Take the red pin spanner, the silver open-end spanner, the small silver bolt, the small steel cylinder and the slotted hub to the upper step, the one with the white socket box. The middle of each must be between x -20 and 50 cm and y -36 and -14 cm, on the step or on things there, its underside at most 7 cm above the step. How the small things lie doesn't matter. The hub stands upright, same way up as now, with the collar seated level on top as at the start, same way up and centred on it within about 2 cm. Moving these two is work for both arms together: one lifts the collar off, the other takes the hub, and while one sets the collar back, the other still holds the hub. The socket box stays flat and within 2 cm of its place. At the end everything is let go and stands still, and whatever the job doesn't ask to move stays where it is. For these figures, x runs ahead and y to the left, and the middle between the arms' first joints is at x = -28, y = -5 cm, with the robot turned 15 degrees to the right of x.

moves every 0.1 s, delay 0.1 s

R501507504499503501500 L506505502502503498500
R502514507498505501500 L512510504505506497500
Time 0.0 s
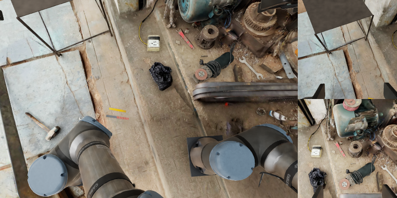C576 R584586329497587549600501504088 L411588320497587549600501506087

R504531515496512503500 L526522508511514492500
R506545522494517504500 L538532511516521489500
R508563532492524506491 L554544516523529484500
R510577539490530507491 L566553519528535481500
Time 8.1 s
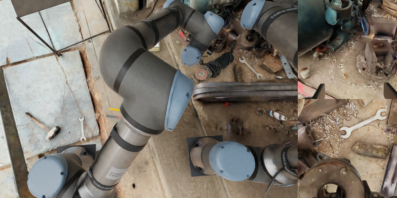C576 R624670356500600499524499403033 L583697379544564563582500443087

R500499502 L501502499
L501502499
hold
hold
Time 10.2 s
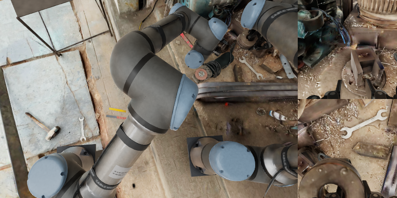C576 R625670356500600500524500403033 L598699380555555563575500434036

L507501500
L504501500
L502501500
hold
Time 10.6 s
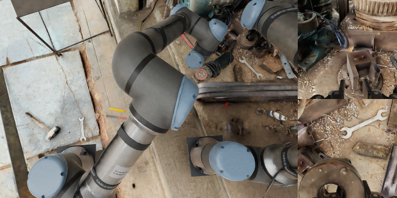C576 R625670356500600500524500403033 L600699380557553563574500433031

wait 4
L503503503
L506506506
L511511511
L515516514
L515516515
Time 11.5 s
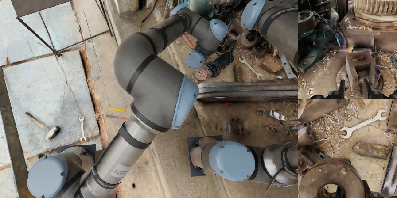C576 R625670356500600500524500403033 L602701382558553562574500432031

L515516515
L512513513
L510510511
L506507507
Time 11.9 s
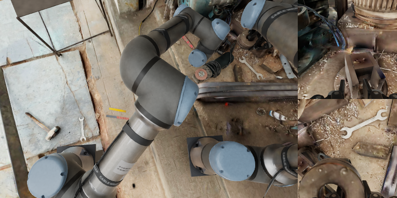C576 R625670356500600500524500403033 L606704385558553562573500432031

L503504505
L501503502500500500469
L500501501500500500469
L500500501500500500469
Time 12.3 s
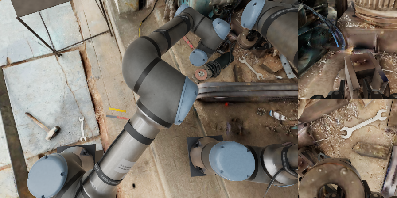C576 R625670356500600500524500403033 L607705386558553562573500432031

hold
L500500501500500500480
L499500501500500500487
L496499503500503500487
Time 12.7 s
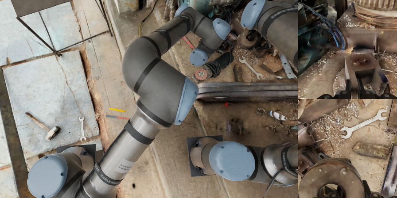C576 R625670356500600500524500403033 L607706386558553562573500432013

L494499506500506500487
L489499510500510500490
L485499514500512500490
L500500500500500500490
L500500500
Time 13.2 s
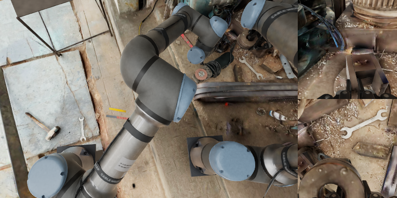C576 R625670356500600500524500403033 L607706388561553559570500429012

L506500494500497500489
L507500493500498500489
L506500494500499500489
L505500495
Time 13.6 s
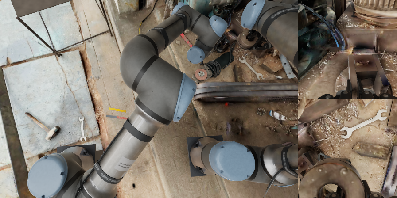C576 R625670356500600500524500403033 L607706387560553560571500429011

L503500497
L502500498
L502500498
L501500498
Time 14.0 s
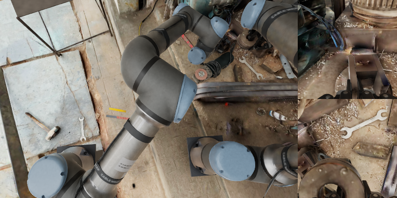C576 R625670356500600500524500403033 L608706387560553560571500430011

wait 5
L500497500
L501493501
L501492501
L501490501
L501490502
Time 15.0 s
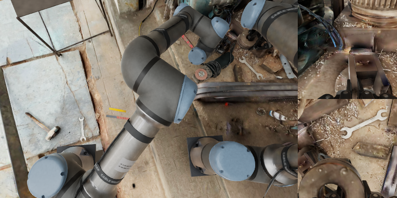C576 R625670356500600500524500403033 L608706386560553560571500429011

L501491503
L500491504
L500491504
L500492504
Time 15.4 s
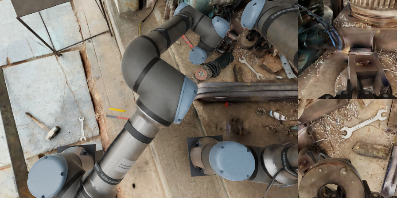C576 R625670356500600500524500403033 L608705386560554560571500429011

L500492504
L500492504
L500494504
L500496503
L499498502
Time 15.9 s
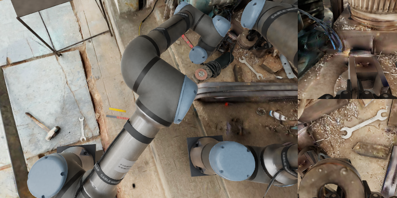C576 R625670356500600500524500403033 L608703386560553560571500429011

hold
hold
L499502500
L500503499
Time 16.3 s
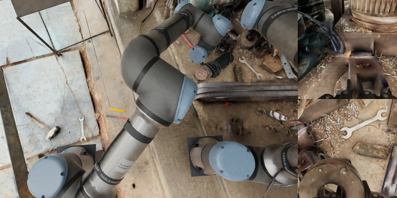C576 R625670356500600500524500403033 L608703387560553560571500429011

L500503499
L500503499
L500503499
L500503499
L500502499
L497502502500503500490
L494502504500505500490
L490502508500508500490
L486502512499511500490
L483501515500513500490
L482501516499514500490
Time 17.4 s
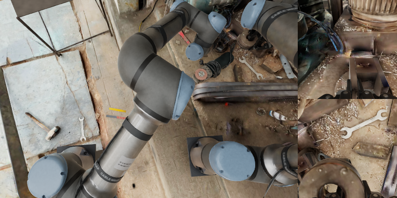C576 R625670356500600500524500403033 L606703388563553557567500425011

L482499517500515500490
L481499518500515500490
L482500515500514500490
L483502513500512500490
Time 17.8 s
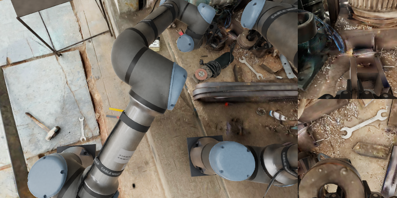C576 R625670356500600500524500403033 L602703392570553548557500418011

L486504508500509500490
L489507504500506500490
L491507501500503500490
L494507500
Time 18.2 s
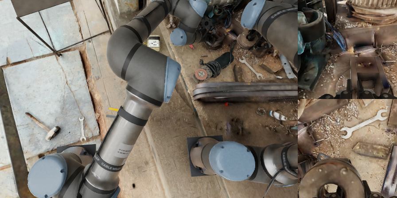C576 R625670356500600500524500403033 L599704395573553543550500414011

L495506499500501500520
L497504499500500500520
L498503499500500500520
L498503499499500500520
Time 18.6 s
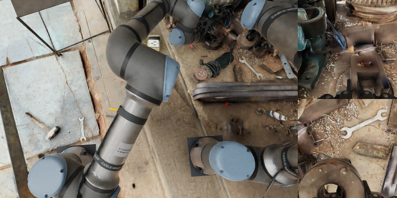C576 R625670356500600500524500403033 L598705395574553542549500413013

L498502499499500500516
hold
hold
hold
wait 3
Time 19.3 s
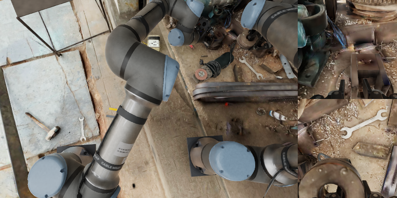C576 R625670356500600500524500403033 L597706394574553542549500413031

hold
L495496497
L489492494
L482485490
L476477487
L479477483504500494524
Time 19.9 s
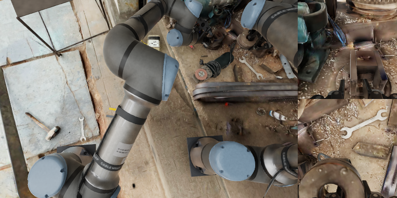C576 R625670356500600500524500403033 L595705393574553541550499413031

L484478481507501489524
L490481479510501485540
L495483478512502482540
L497486481511502483540
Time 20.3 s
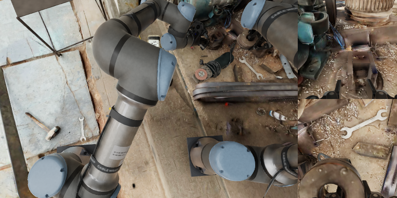C576 R625670356500600500524500403033 L591701389577546543549499413048

L499488484509501486532
L499491490506501490523
L500493494504501494517
L500494497502500497510
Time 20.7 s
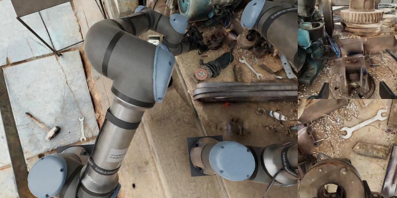C576 R625670356500600500524500403033 L590699384583533545548500412081

L501495499
L501496500
L501496501
L501497501
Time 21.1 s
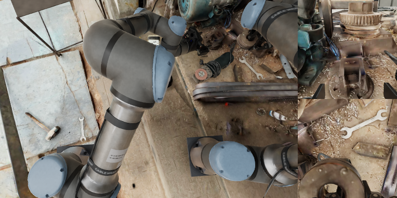C576 R625670356500600500524500403033 L590698384583531546548500412087

L501497500
hold
hold
hold
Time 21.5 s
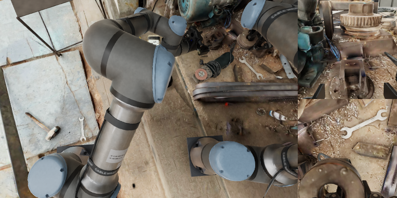C576 R625670356500600500524500403033 L590697384583531546548500412087

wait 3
L504504503501501497500
L509506505503501495500
L520511512506501490500
L529517517508501485500
L537521521509501483495
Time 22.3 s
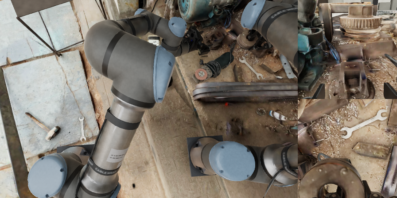C576 R625670356500600500524500403033 L592698385585526546548500412087

L541525523510501481495
L539524521507501486483
L536523519505501490483
L528517514503500494486
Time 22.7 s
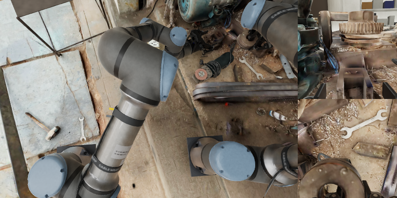C576 R625670356500600500524500403033 L601703390588511547547500412083

L522512511501500497488
L514508507501500499495
L508505504
L504504502
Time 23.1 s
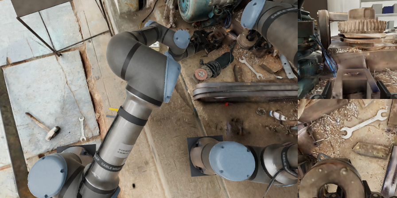C576 R625670356500600500524500403033 L607706393588507547547500412070

L502504501
L501503501
L501503500
L500503500
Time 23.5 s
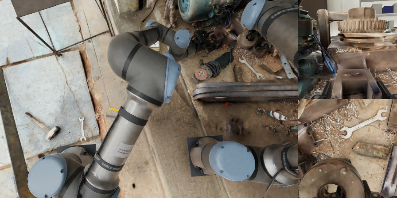C576 R625670356500600500524500403033 L608706394588507547547501412070

L500502500
hold
hold
hold
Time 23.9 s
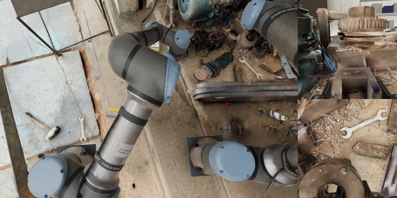C576 R625670356500600500524500403033 L608707394588507547547501412070

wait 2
L500499500500500500460
L501499500500500500460
L501499500500500500460
L501499500
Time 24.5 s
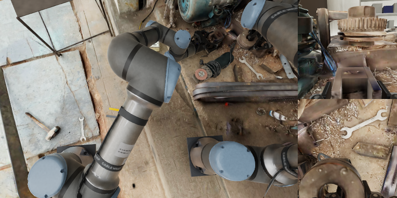C576 R625670356500600500524500403033 L608707394588507547547501412065

L501498500500500500460
L500498501500500500460
L500494500500500499460
L500490500500500499460
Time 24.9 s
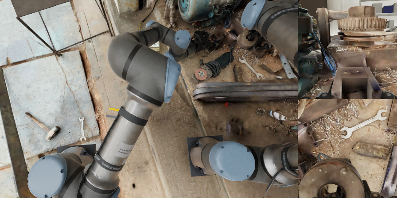C576 R625670356500600500524500403033 L608707394588507547547500412056

L500485500
L500480501
L501479501
L501480502
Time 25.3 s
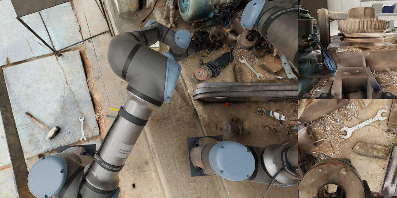C576 R625670356500600500524500403033 L608705393588507547547500412056

L501485501
L501489501
L501491501
L501493501
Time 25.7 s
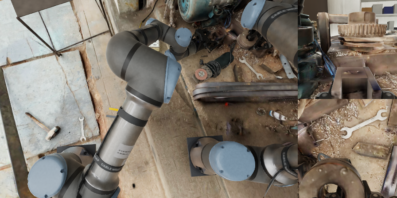C576 R625670356500600500524500403033 L608703394588507547547500412056

L501493501
L501494501
L500495501
L500497501
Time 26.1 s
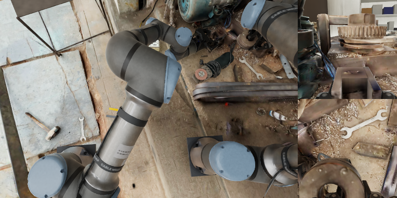C576 R625670356500600500524500403033 L608702394588507547547500412056

hold
hold
hold
hold
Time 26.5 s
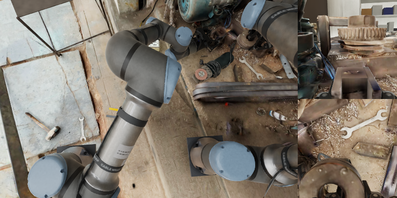C576 R625670356500600500524500403033 L608701394588506547547500412056

L495498498
L490494497
L479484493
L469476490
R494501500 L453473486500498501490
R488502501500498500490 L439473482500497501490
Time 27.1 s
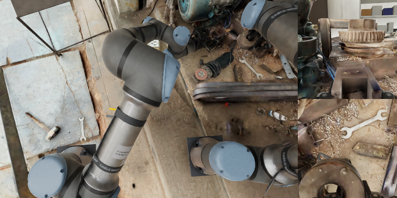C576 R625670356500600500524500403033 L604698392588506547547500412056

R475505502500496500490 L424482480500495501490
R463507503500494500490 L414492478500493500490
R446509504500492500490 L407500477500491500490
R433512505500490500490 L403506476500490500490
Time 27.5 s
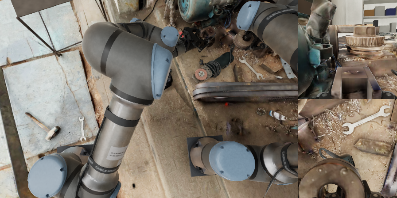C576 R620671356500600499527500404033 L587693388586507550550500413056

R421514506500489500490 L401508476500489500490
R413516507500487500490 L400510476500489500490
R408517507500487500490 L400510476500489500490
R405517507500486500490 L400511475500489500490
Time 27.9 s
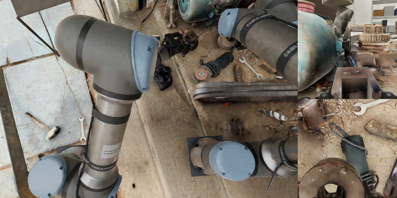C576 R602674358500600499535499406033 L564694383582507557557500418056

R404518507500486500490 L400511475500489500490
R404519506500486500490 L400511475500489500490
R404519506500486500490 L401511475500489500490
R404519506500486500490 L401511476500490500490
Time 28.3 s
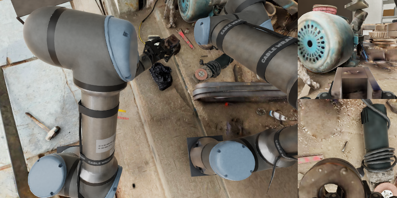C576 R579678360500600500546500411033 L539697377576506565565500424056

R403519506500485500490 L405510477500490500490
R403519507500485500490 L410510478500491500490
R403518508500485500490 L420510480499491500490
R403518508500486500490 L429511481499492500490
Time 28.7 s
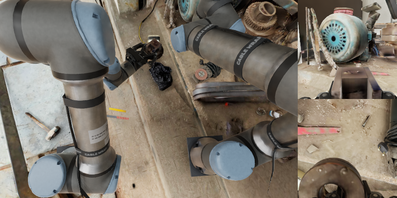C576 R556682362500600499556499417033 L516699372571506571571500429056

R403519508500486500490 L446519485499494500490
R403519508500486500490 L459528489500496500490
R405518507500486500490 L474539492
R408517507500486500490 L485548494
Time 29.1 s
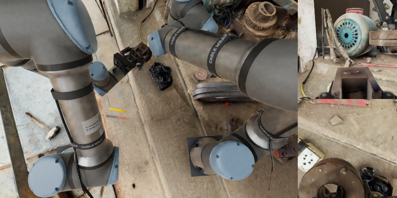C576 R533687364500600499566499425033 L502703369567506574574500433056

R418520503500488500490 L492548496
R427523499500490500490 L497544497
R441532491500493500490 L498535498
R452540484500496500490 L499527498
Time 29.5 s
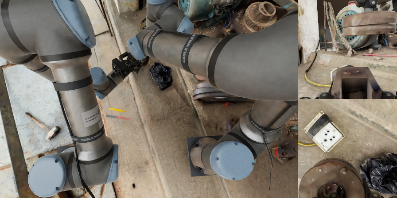C576 R513692365500600499573499432033 L499713368566506575575501434056

R466544484 L500519499
R477546485 L500512499
R487543489 L500508499
R493538493 L500506499
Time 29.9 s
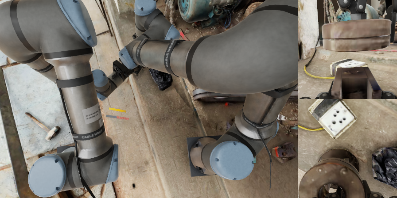C576 R504701362500600500575499434033 L499717368566506575575501434056

R496530496 L500504499
R498522497 L500504499
R499515498500500500515 L500503499
R500509498500500500515 L500502499
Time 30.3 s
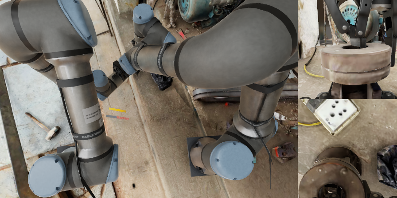C576 R502709361500600500575499434033 L499718368566506575575500434056

R500505499500500500515
R500503499500500500515
R500502499500500500514
R501502498
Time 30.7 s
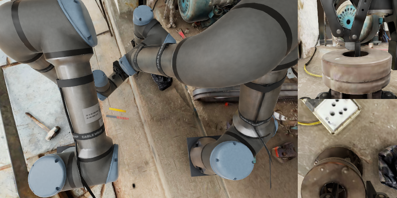C576 R502710361500600500575500434047 L499718368566506575575501434056

R501502498
R501502498
hold
hold
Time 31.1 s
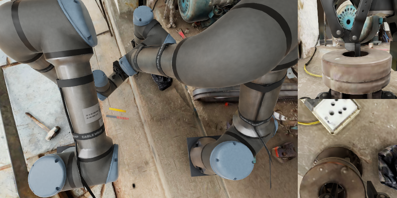C576 R502710361500600500575500434048 L499718368566506575575501434056

hold
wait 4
R500492500 L500501499499499500525
R500485500 L500501499499499500525
R499470501 L500501499499499500525
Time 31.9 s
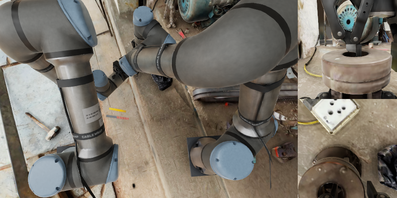C576 R502710360500600499575499434048 L499718368566506575575501434056

R497456502 L500501499499500500525
R500500500 L500500500500500500525
R500500500 L500500500500500500508
R501509500
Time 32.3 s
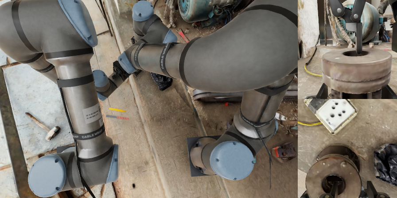C576 R502705361500600499575499434048 L499718368566506575575501434080

R501507499
R501504499
hold
hold
